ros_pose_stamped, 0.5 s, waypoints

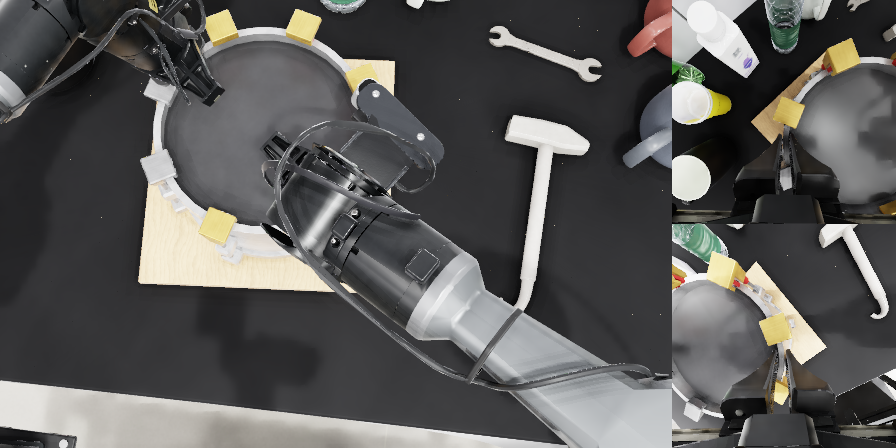R 277 -14 137, 30 -2 -95, -60 -78 -17, 9. L 400 137 137, 20 -18 -96, -66 -75 0, 7. Camera 101 -26 800, 22 2 -97, 8 -100 0
right_pose: {position: {x: 0.2774, y: -0.0139, z: 0.1369}, orientation: {x: -0.933, y: 0.327, z: -0.144, w: 0.041}}
right_gripper: {position: 0.0088}
left_pose: {position: {x: 0.3998, y: 0.1366, z: 0.1374}, orientation: {x: 0.928, y: -0.348, z: 0.128, w: 0.048}}
left_gripper: {position: 0.0072}

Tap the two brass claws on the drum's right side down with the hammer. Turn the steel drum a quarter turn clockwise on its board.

right_pose: {position: {x: 0.2704, y: -0.0054, z: 0.1410}, orientation: {x: -0.919, y: 0.368, z: -0.125, w: 0.066}}
right_gripper: {position: 0.0000}
left_pose: {position: {x: 0.4043, y: 0.1307, z: 0.1383}, orientation: {x: 0.910, y: -0.387, z: 0.138, w: 0.055}}
left_gripper: {position: 0.0000}
